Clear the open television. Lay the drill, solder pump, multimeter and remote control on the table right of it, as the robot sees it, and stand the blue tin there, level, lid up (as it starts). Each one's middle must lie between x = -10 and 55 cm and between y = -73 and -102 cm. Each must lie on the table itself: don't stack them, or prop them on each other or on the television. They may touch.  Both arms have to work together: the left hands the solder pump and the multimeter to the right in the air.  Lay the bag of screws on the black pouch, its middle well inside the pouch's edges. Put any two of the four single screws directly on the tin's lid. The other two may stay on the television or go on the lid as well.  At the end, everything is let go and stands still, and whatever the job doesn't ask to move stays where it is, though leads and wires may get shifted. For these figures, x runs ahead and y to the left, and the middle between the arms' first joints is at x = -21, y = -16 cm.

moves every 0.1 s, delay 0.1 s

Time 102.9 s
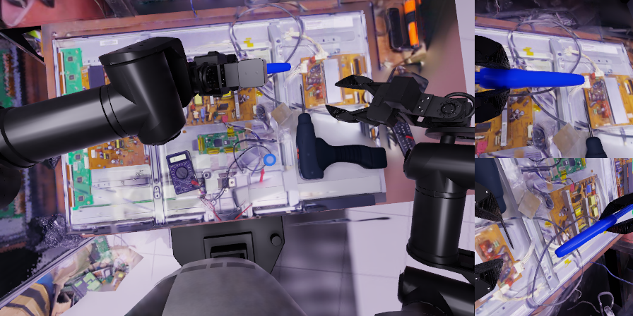C589 R560658296442573536531479593053e597620188 L503658310538584539511538408025e414581242

R442477517508479501500
R445479517508480500500
R448483516508481500500
R456489514506484500500
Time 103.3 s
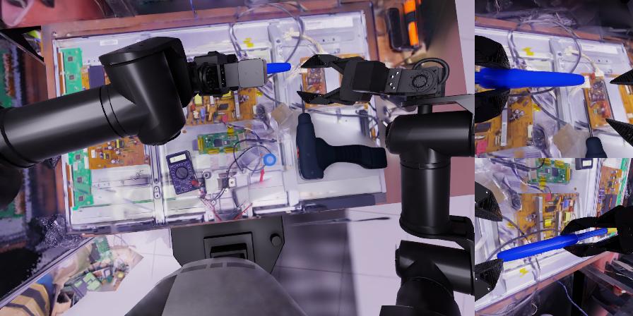C589 R538650303433570526504468595053e594619202 L503658310538584539511538408025e414581242

R463495513505488500500
R472502509503492500500
R479507506501496500500
R490505503e490504505
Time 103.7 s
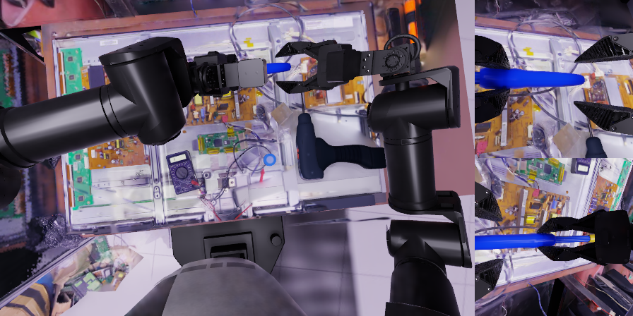C589 R524649308430568520490463592053e590619212 L503658310538584539511538408025e414581242

R496501500
hold
hold
hold
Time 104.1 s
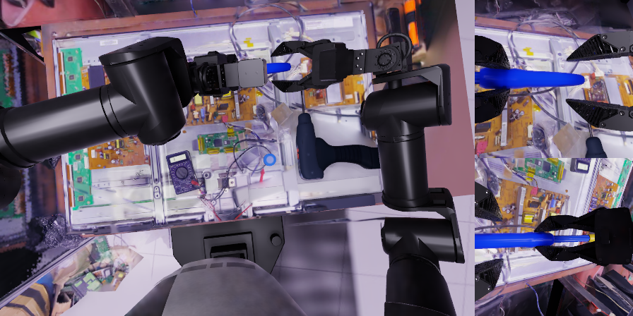C589 R523650308430568519490463592053e588620213 L503658310538584539511538408025e414581242

hold
R494506501
R489511503
R483517505
R480519506
R481517504
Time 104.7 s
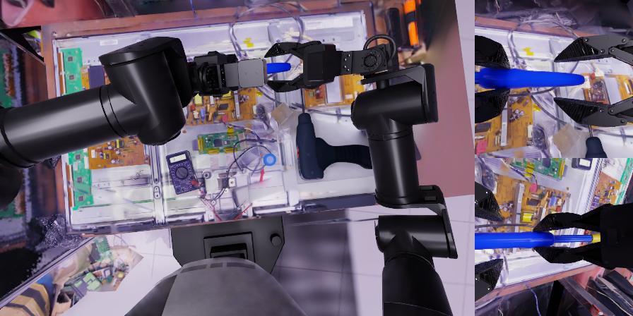C589 R518655310430568520490463592053e585621214 L503658310538584539511538408025e414581242

R484514504
R491507503501500500460
R496502501501500500460
R500500500500500500460
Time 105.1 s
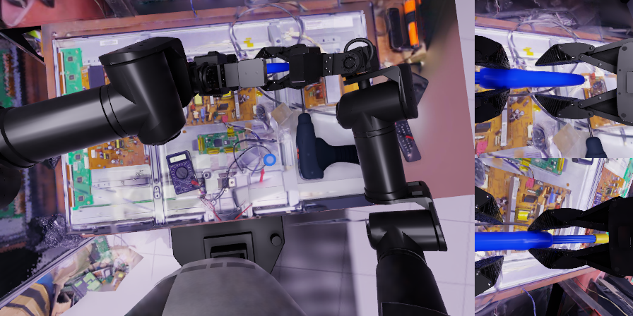C589 R513659311430568520489463592036e582622216 L503658310538584539511538408025e414581242

R500500500500500500474
R500500500500500500477
R500500500500500500477
R500500500500500500477
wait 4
L500500500500500500526
L500500500500500500526
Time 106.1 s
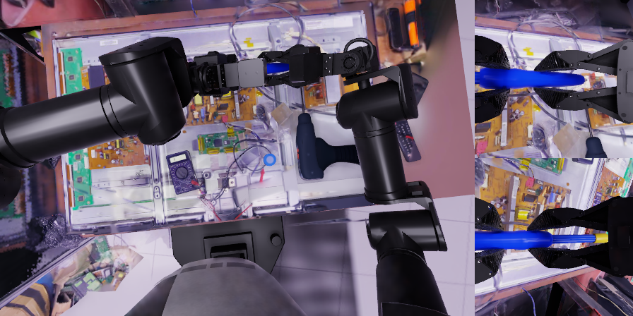C589 R513659311430568520489462592024e582623216 L503658310538584539511538408026e414581242

L500500500500500500522
L500501500500500500510
hold
hold
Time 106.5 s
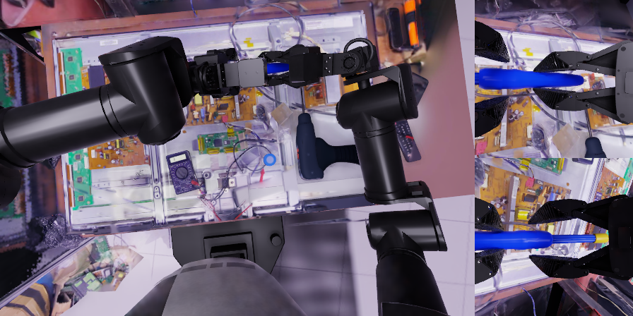C589 R513659311430568520489462592024e582623216 L503658310538584539511538408049e414581242

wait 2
L495493495
L491486490499501500500
R514504499499507500490 L486484484498506500535
R529508498499513500490 L482487478497510501535
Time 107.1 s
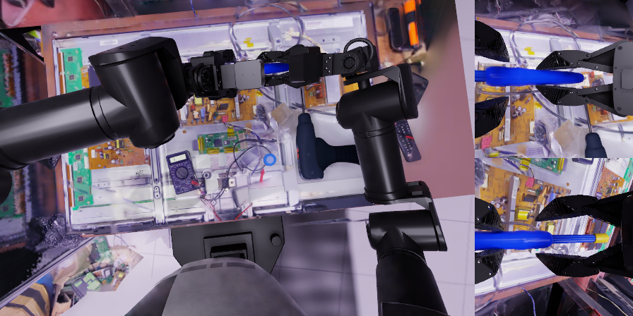C589 R514659311430568521491463592024e582623214 L501654307539584537509537407053e410579241

R545511495499519499490 L475499472495516502527
R553512494499523498490 L473506467494521502511
R560511492498525498490 L466517463493524503500
R565510492498526499490 L467523460492527503500
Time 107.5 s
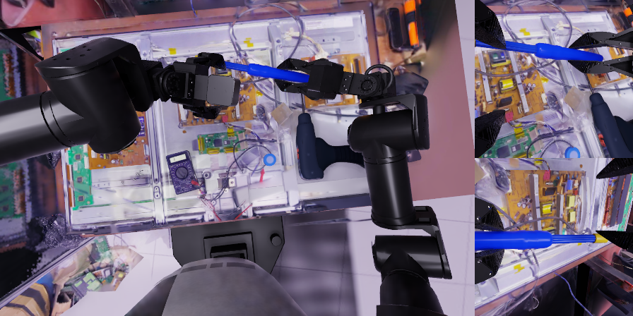C589 R532664310439570538517464592024e586625201 L494654295546587520483530406085e399573237

R567507492498526499490 L465527459491528504500e480506485
R567506491498526499490 L464527461491527504500e486511488
R567502493498525499490e491506472 L467527460491526503500
R567501493498525499490e489506479 L467527459491527503500
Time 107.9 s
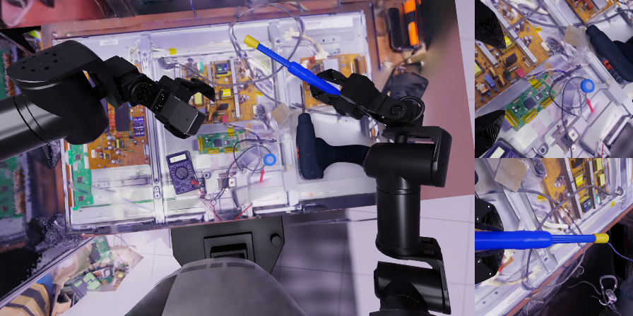C589 R559667307458572555549467580024e587627187 L482662278544589490444518419085e391574233

R567498494499525499490 L467526459491527503500
R567498493499524499490 L467526459491527504500
R568498494498524499490 L470524460491526504500
R568499494498524499490 L473522463491524503500e512521503
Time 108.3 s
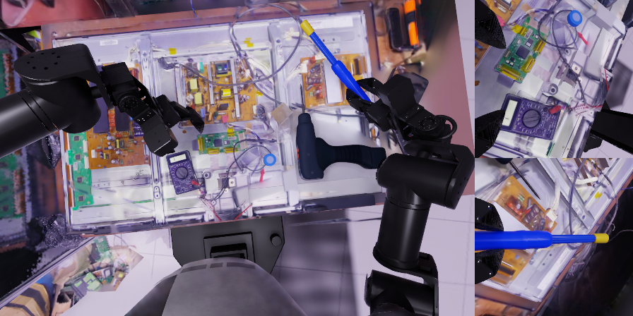C589 R586667304481575564574468559024e584628181 L469672261530588464416507447085e393578233

R567497495499523499490 L477520469493520502500e511520501
R567498495499523499490 L483518475494516501500
R568499496499523499490 L491510486497508501500
R567500496499523499490 L497505495
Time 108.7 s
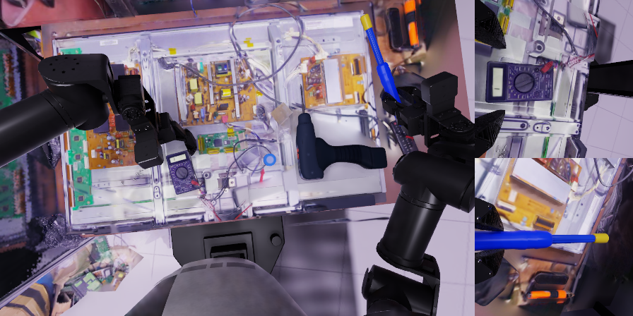C589 R614668301504577564589468533024e584628184 L460678250516585450404501471085e397584234

R566504495498522499490
R566507496498521499490
R565514496499521499490
R564518495499521499490
